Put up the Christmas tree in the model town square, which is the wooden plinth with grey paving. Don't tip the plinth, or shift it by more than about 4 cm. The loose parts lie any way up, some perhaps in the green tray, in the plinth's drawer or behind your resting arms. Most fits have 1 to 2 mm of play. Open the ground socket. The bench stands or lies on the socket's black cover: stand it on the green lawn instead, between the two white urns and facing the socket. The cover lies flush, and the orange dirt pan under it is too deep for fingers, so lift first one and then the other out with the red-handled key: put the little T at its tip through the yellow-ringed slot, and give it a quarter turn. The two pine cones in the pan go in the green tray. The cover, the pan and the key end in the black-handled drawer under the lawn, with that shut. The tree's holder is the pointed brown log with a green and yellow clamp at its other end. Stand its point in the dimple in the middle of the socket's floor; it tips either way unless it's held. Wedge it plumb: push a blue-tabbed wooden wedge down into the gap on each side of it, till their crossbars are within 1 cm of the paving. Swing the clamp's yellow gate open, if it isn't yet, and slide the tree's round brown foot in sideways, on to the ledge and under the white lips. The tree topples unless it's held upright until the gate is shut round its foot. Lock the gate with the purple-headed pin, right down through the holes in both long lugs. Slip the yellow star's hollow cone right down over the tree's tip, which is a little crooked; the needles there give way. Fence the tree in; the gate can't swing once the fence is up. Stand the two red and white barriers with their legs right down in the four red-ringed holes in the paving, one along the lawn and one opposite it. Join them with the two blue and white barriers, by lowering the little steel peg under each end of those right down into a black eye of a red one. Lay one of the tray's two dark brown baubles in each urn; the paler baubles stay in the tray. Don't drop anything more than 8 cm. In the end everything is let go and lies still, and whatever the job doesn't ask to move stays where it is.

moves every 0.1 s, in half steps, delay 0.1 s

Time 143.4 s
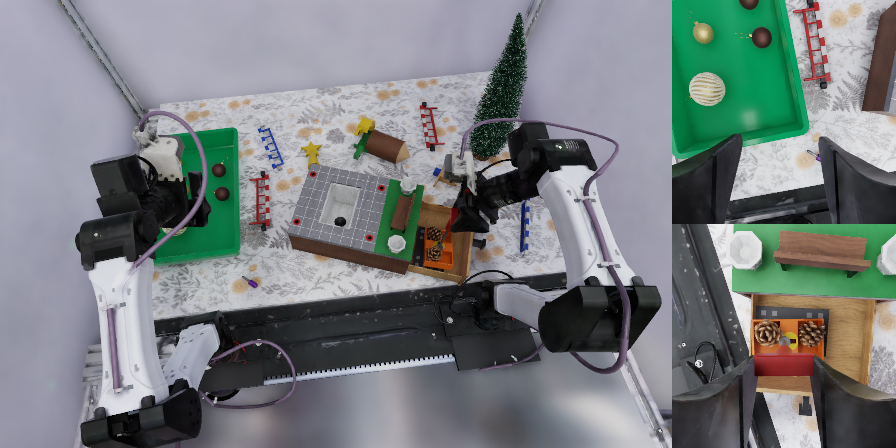C563 R555672341430570508518507598042 L424658343506566575600499493063

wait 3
R494500501500498500490
R490502503496494500490
R485502506494490499490
R483502510494488499490
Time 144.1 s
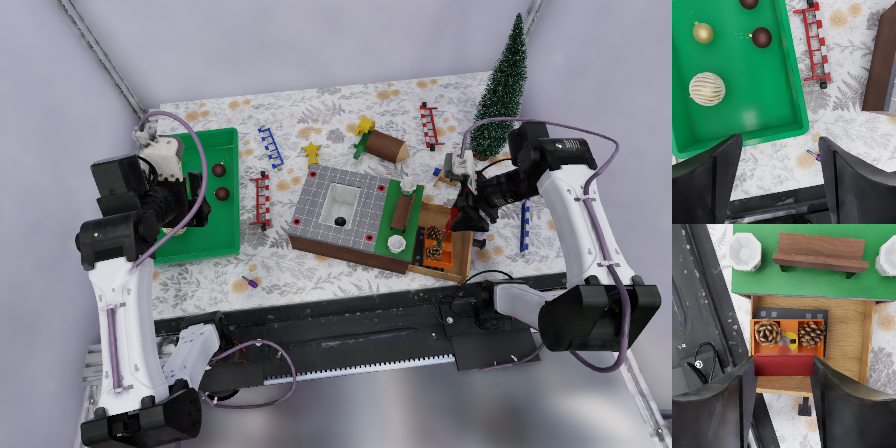C563 R555672342429570507518508598042 L424658343506566575600499493063

R485508510498490500490
R488512513506494501490
R493518509508496501490
R493522507506496501490
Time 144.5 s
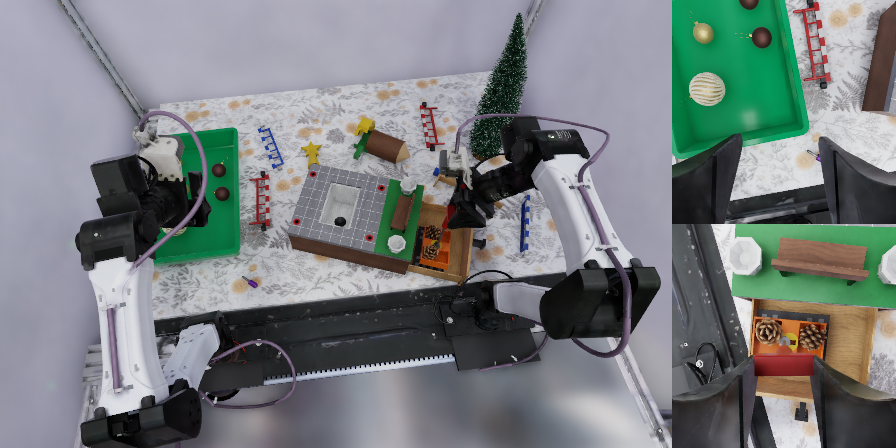C563 R554673344429570504515510598042 L424658343506566575600499493063

R494528499
R495530495
R495526491498496500490
R495520487498496500490
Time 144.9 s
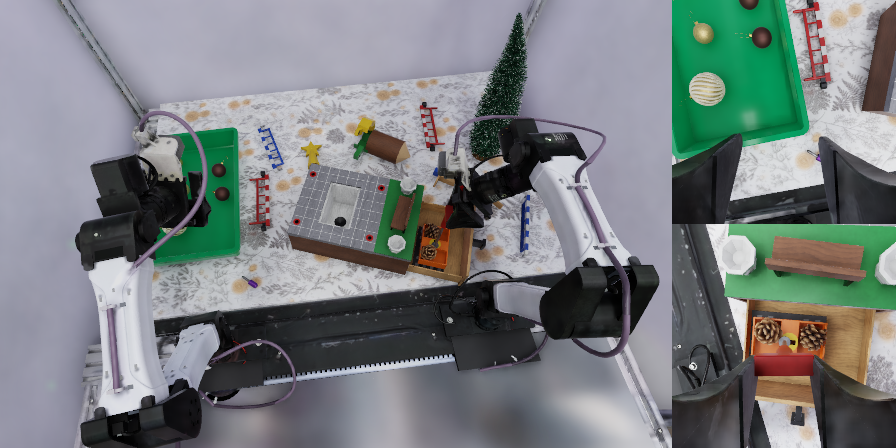C563 R554675344429570504515510598042 L424658343506566575600499493063

R495514487
R495514487
R495514487
R495512489
R495512489
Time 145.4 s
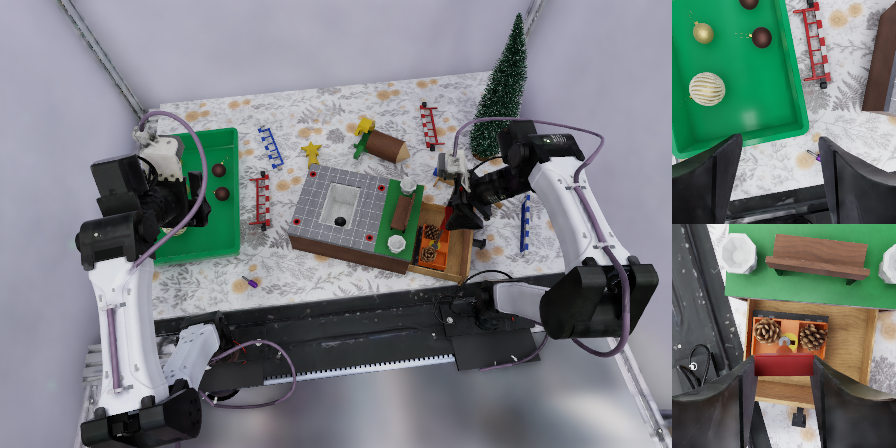C563 R554676344429570503515511598042 L424658343506566575600499493063

R495508491
R496504496
R498504498
R500504500
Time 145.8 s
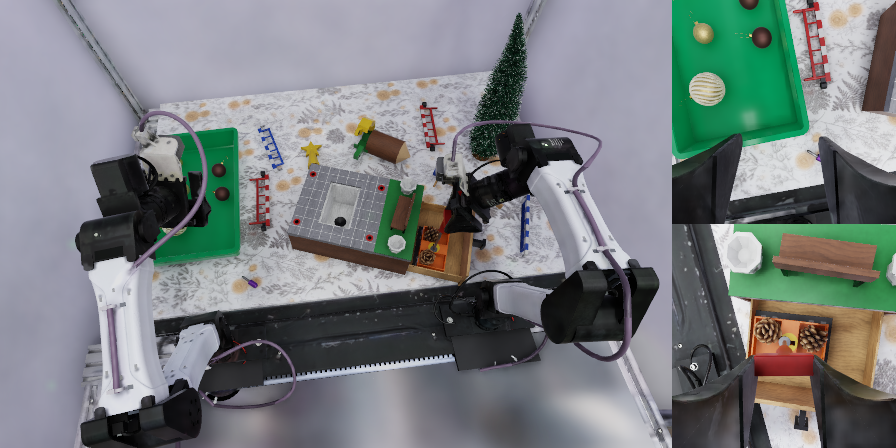C563 R553677342429570502513510599042 L424658343506566575600499493063

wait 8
R498502502511514495490
R496502504523526493490
R497502506523540493490
R507500513515552492490
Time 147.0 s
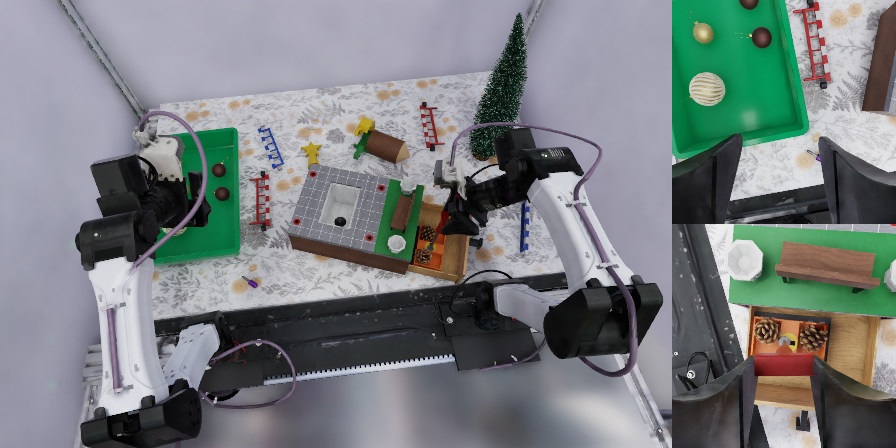C563 R551677340428569512517501599042 L424658343506566575600499493063

R515500526503562494490
R516496534498568496490
R518496534498568496490
R520498533498570496490
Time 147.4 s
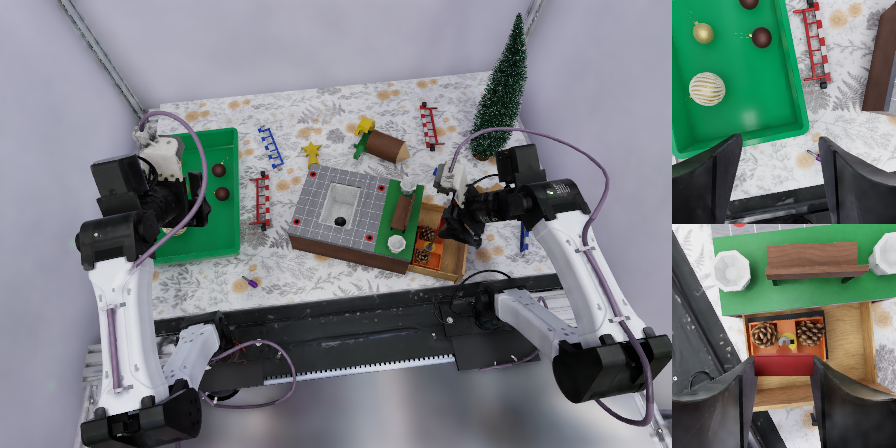C563 R551677341434569528540500592042 L424658343506566575600499493063

R517500526500564496490
R516498522502558496490
R513502510498520496490
R512504497496488496490
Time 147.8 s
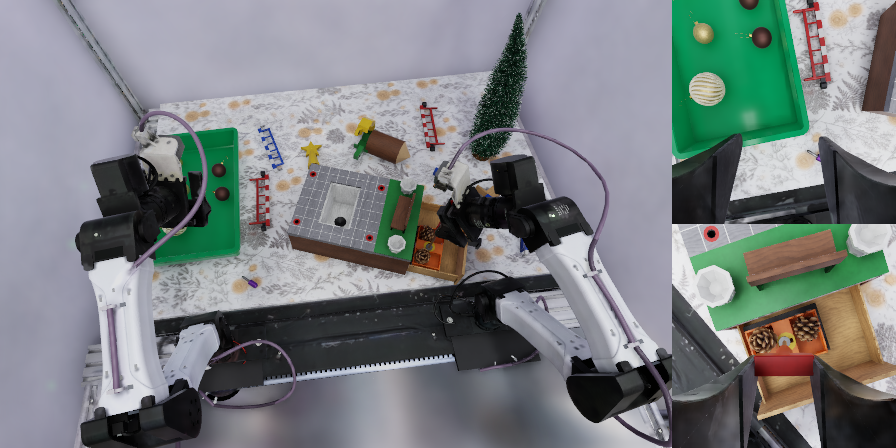C563 R550677340440569541555499583042 L424658343506566575600499493063

R514506498495464495490
R515506496497448494490
R513504495497446494490
R513502495499448494490
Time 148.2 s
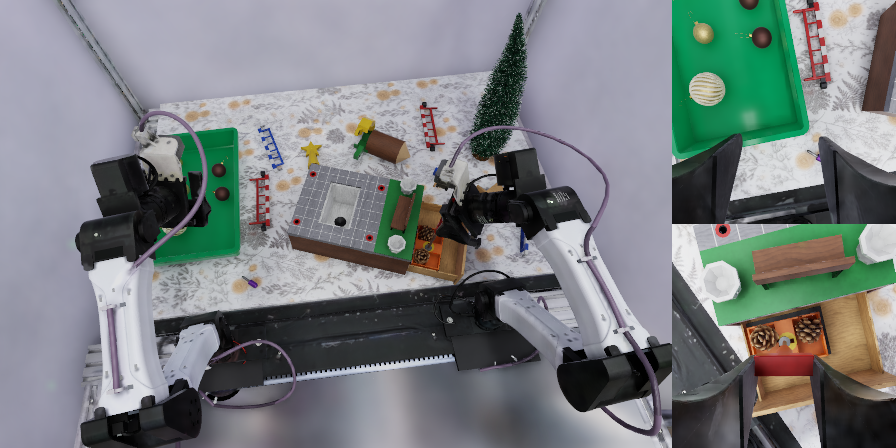C563 R551677341433569527540503592042 L424658343506566575600499493063

R516502504495464495490
R517500510488478497490
R522500521482490498490
R523500529480496498490
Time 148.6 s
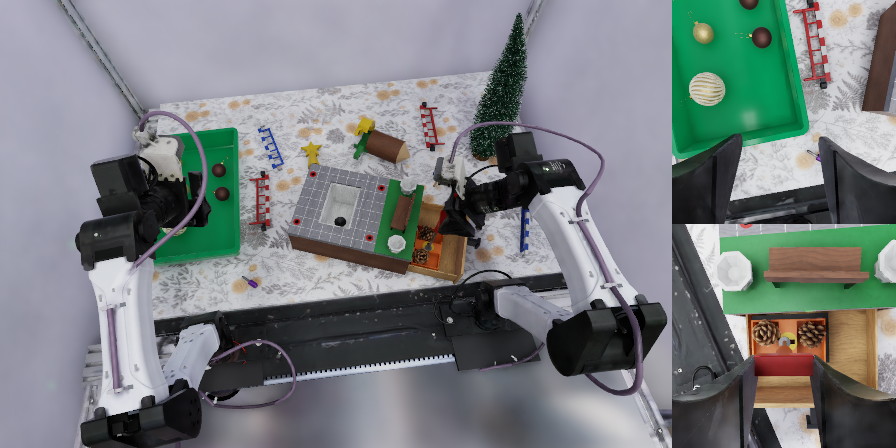C563 R551676343428569513526509596042 L424658343506566575600499493063

R521500527488500497490
R520502520499500494490
R519508510503500490490
R523510507503502488490
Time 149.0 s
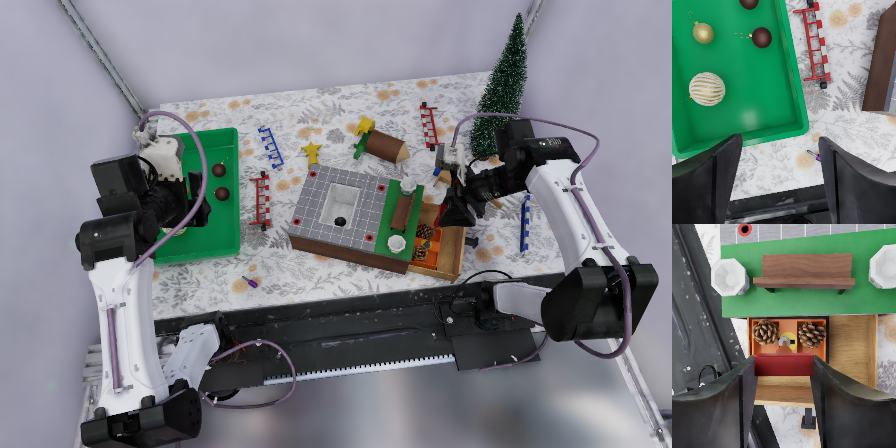C563 R551676346426567507524516596042 L424658343506566575600499493063

R523510509503502488490
R523510509503502488490
R521510509503504488490
R521510509503504488490
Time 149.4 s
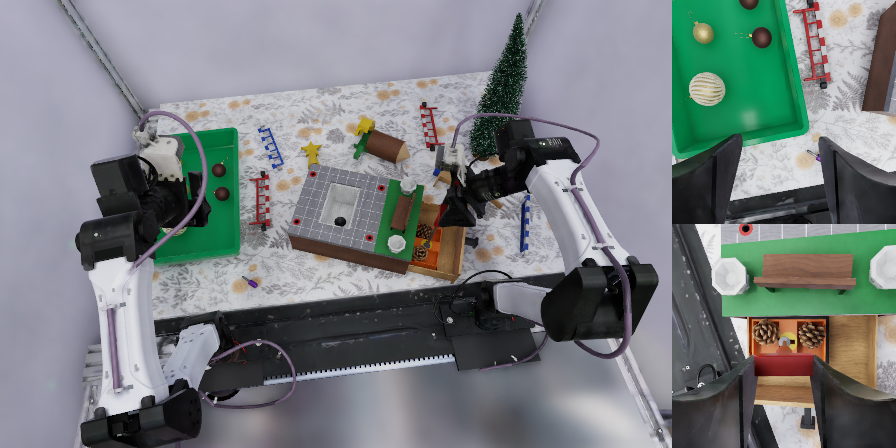C563 R551676346426567507524516596042 L424658343506566575600499493063

R521510509501504488490
R519508508501504488490
R517508506501502490490
R514506504501502490490
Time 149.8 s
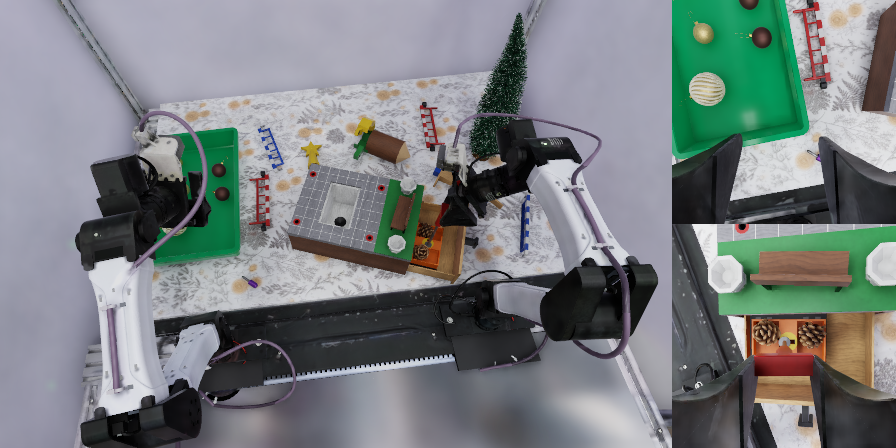C563 R552676347426567508524515596042 L424658343506566575600499493063

R512506503501502490490
R510506503499502492490
R510506503499502492490
R510506503499502492490
R510506503499502492490
R510506503499502492490
R510506501499502492490
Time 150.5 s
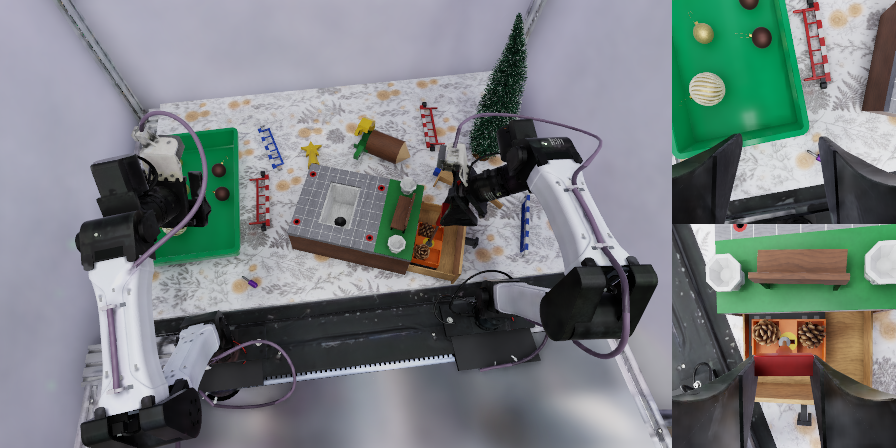C563 R552676347427567509525515596042 L424658343506566575600499493063

R510506501499502492490
R510504501499502492490
R510504501499502492490
R510504501499502494490
R508504501499502494490
R508504501499502494490
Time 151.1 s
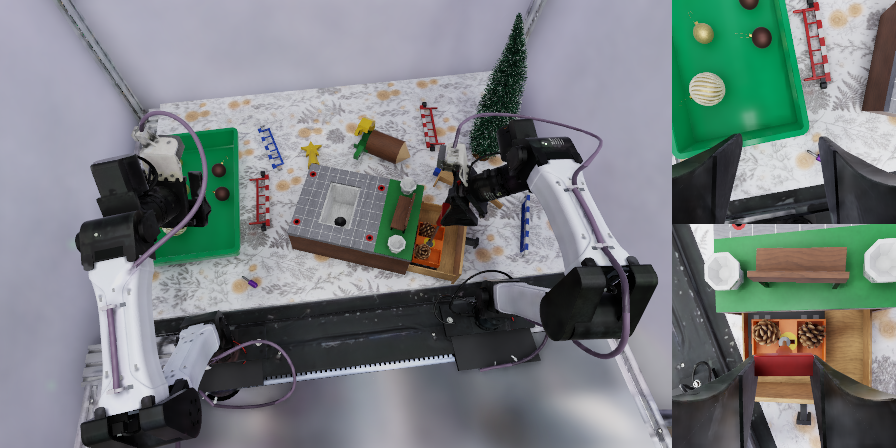C563 R552676347427568509525514596042 L424658343506566575600499493063

R508504501499502494490
R508504501499502494490
R508504501
R506504501
R506504503
R506504503
R506504503
R506504503
R498502504511510493490
R490500503523518491490
R486500496527526489490
R483496492527530491490
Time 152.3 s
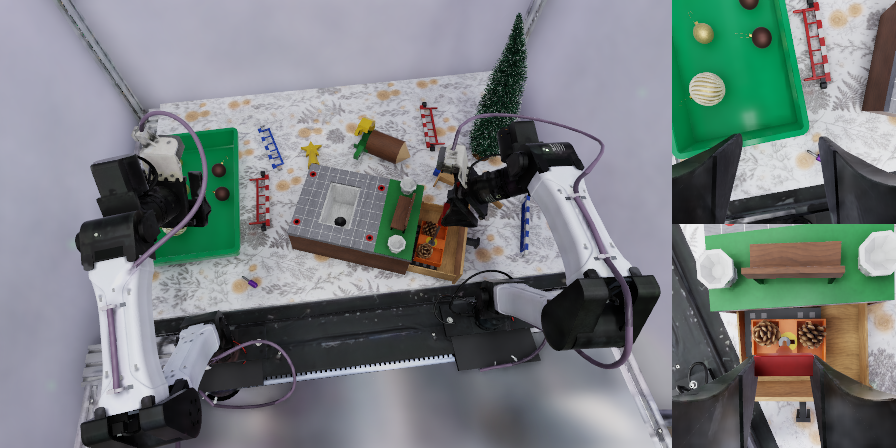C563 R552677345432571517530506595042 L424658343506566575600499493063

R489494507516540498490
R492494517506546503490
R493494521501550508490
R492492519501548510490
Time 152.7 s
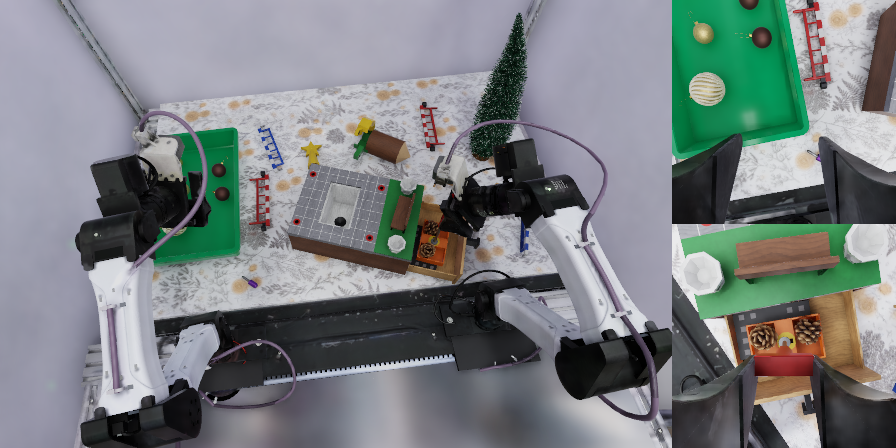C563 R553677345441573535548497588042 L424658343506566575600499493063

R486492512503542510490
R483494506503534510490
R481498492499500510490
R480502480495466509490
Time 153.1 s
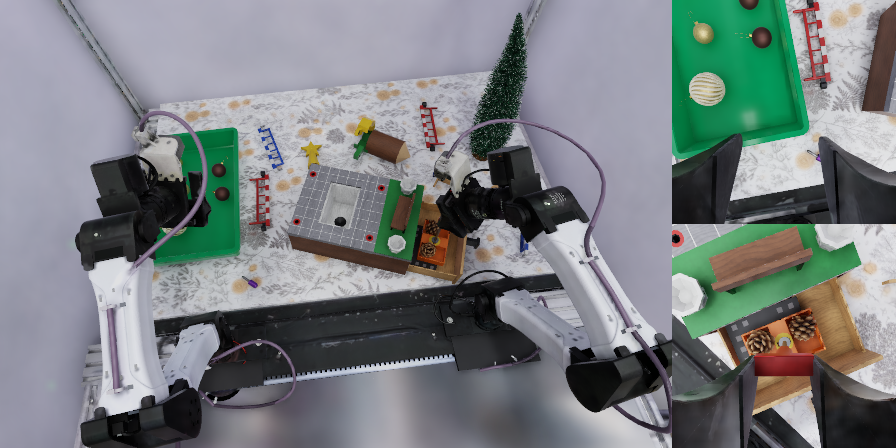C563 R553677346448573545562496578042 L424658343506566575600499493063

R481500478493444511490
R481500478493428509490
R479498475493428509490
R477496473495432509490
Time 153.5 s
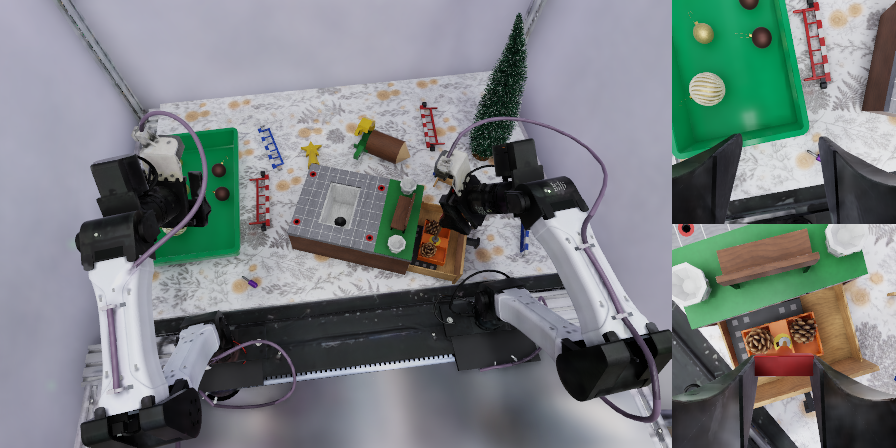C563 R553677347439573531545499589042 L424658343506566575600499493063

R480496480488450513490
R483494488482466516490
R488494501476480517490
R489494507474486519490
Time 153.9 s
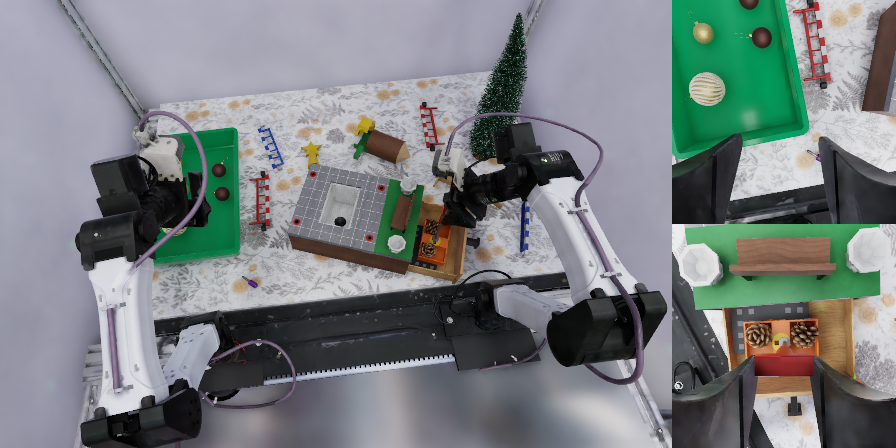C563 R554677349434574517530505595042 L424658343506566575600499493063

R487494505482490516490
R486496500492492513490
R483496492499492512490
R483496492501492510490
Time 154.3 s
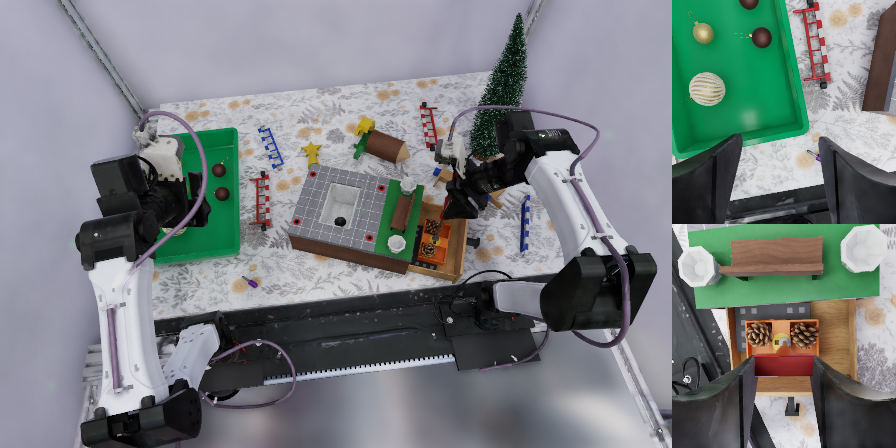C563 R554677351433573511529513595042 L424658343506566575600499493063

R483496492501494510490
R485496492501494510490
R485496492501494510490
R485496492501494510490
R485498492499494510490
R485498492499494510490
R485498492499494510490
R485498492499494510490
R485498492499494510490
R485498492499494510490
R485498492499494510490
R491496493502498504490
R498496496504500500490
R499494494506500501490
R497490490508500503490
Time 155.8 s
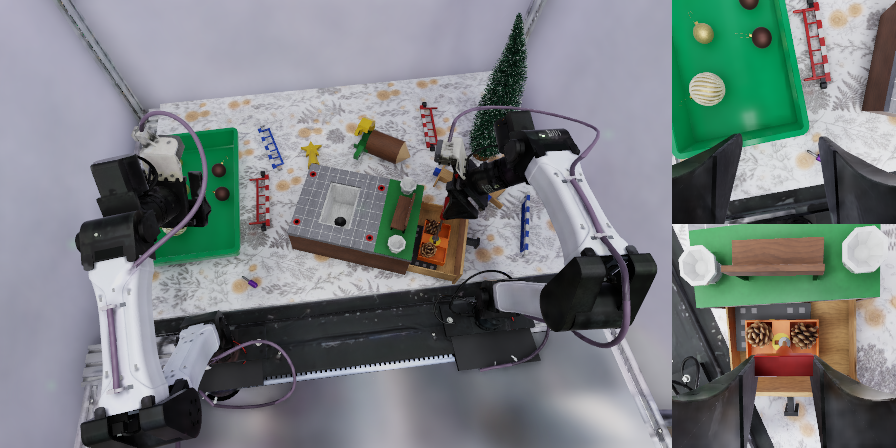C563 R554677351433573511529512595042 L424658343506566575600499493063

R495488487510500503490
R491486487509498507490
R486486480505498509490
R479488473503498510490
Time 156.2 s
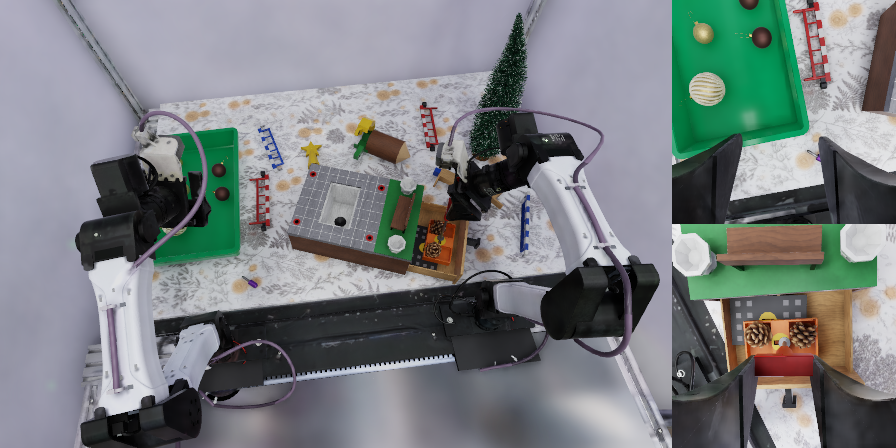C563 R556677350436576514530507595042 L424658343506566575600499493063

R475488469501498512490
R472488462499498512490
R472488462497498512490
R467488458494498513490
